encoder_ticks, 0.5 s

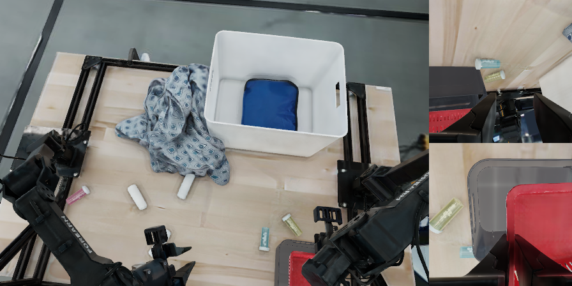R joints 48 85 68 -67 -6 -135, -207 -278 159, -15 0 -99, -99 -1 15, 3. L joints -40 130 118 -65 -44 126, -241 21 172, 42 -59 -69, 90 36 24, 29. Camera -230 -25 873, 36 3 -93, 11 -99 2
2590,3014,2823,1283,1981,517,3,1589,3523,3392,1305,1547,3481,29

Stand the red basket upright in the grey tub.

2590,3021,2758,1354,1981,516,0,1588,3524,3394,1304,1547,3481,46
